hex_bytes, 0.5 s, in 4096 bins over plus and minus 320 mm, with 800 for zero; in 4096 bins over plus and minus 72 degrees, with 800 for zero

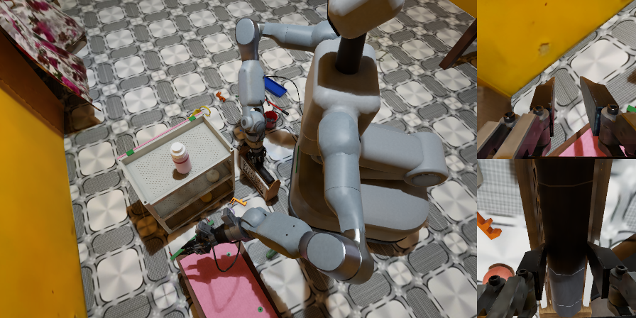R 104 1201 653, 15 97 -21, 82 0 58, 36. L -202 1013 201, -88 41 -24, -2 49 87, 23. Camera 1366, 0 87 50, 100 0 0

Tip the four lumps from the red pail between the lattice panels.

8027FB7FF8037F67FD872800800800800800800C25
